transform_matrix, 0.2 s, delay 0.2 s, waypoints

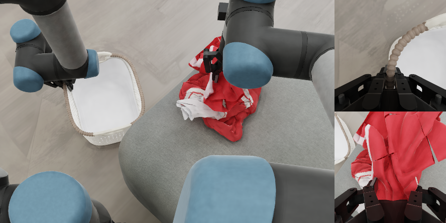R 466 235 100, 4 5 -100, 62 -78 -1, 50. L 285 723 -247, 13 -12 -98, 76 -62 18, 7. Camera 10 -2 812, 36 34 -87, 69 -73 0
right matrix: 0.781 0.623 0.039 0.466 0.622 -0.782 0.046 0.235 0.059 -0.011 -0.998 0.100; gripper: 0.050
left matrix: 0.631 0.764 0.134 0.285 0.776 -0.620 -0.118 0.723 -0.007 0.179 -0.984 -0.247; gripper: 0.007

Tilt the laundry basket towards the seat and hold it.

right matrix: 0.756 0.628 0.184 0.467 0.591 -0.776 0.218 0.224 0.280 -0.056 -0.958 0.191; gripper: 0.012
left matrix: 0.629 0.765 0.137 0.286 0.777 -0.618 -0.118 0.724 -0.005 0.181 -0.984 -0.170; gripper: 0.000
